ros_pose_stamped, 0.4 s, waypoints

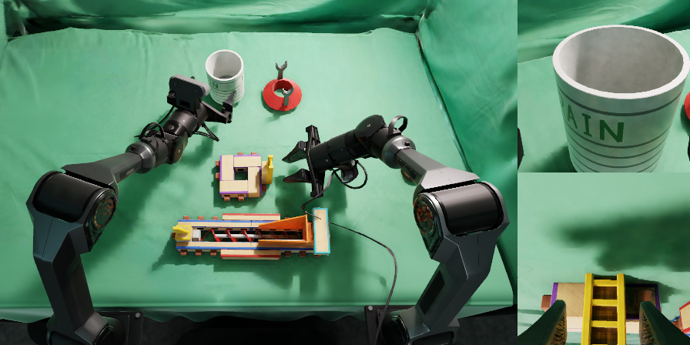R 339 -87 49, 1 69 -72, -100 1 -1, 41. L 527 91 92, 88 -38 -29, -39 -92 1, 99. Camera 0 0 851, 38 -2 -92, -2 -100 1
right_pose: {position: {x: 0.3395, y: -0.0867, z: 0.0488}, orientation: {x: -0.655, y: 0.657, z: 0.261, w: 0.268}}
right_gripper: {position: 0.0414}
left_pose: {position: {x: 0.5269, y: 0.0905, z: 0.0921}, orientation: {x: 0.789, y: -0.157, z: 0.581, w: 0.122}}
left_gripper: {position: 0.0992}

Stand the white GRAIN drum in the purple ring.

right_pose: {position: {x: 0.3394, y: -0.0865, z: 0.0487}, orientation: {x: -0.654, y: 0.657, z: 0.261, w: 0.268}}
right_gripper: {position: 0.0412}
left_pose: {position: {x: 0.5338, y: 0.0821, z: 0.0944}, orientation: {x: 0.779, y: -0.164, z: 0.592, w: 0.127}}
left_gripper: {position: 0.0998}
